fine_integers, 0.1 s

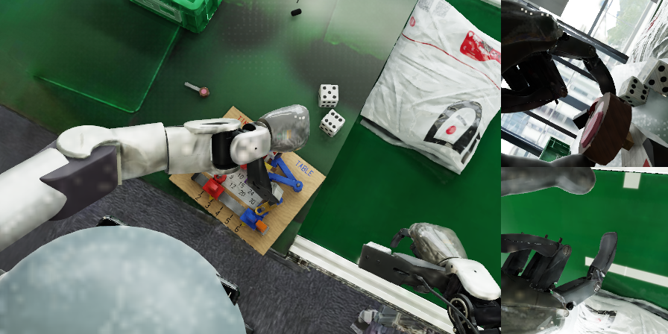R 366 -287 143, -26 17 -95, 90 40 -18, 37, tips 93 96 104, 39 148 135, 15 103 70, -4 109 76, -20 104 68. L 494 22 101, 46 32 -82, -57 82 0, 51, tips 97 -99 97, 41 -158 135, 15 -102 70, -3 -112 70, -17 -107 70. Camera 141 -94 1157, 24 13 -96, 47 -88 0
36620,-28690,14282,-15593,-23507,14,3656,9316,9597,10447,3943,14753,13539,1484,10324,6958,-358,10871,7616,-1961,10442,6810,49384,2196,10145,-7648,24410,2404,5120,9736,-9870,9680,4132,-15846,13522,1524,-10162,6995,-264,-11202,7021,-1701,-10697,7003

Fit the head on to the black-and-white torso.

36619,-28690,14279,-15588,-23508,8,4118,9301,9629,10448,3943,14697,13529,1483,10319,6971,-358,10871,7616,-1961,10442,6810,49395,2203,9849,-7658,24410,2406,345,9751,-9840,9675,4131,-15802,13522,1524,-10158,7005,-264,-11202,7021,-1701,-10698,7001
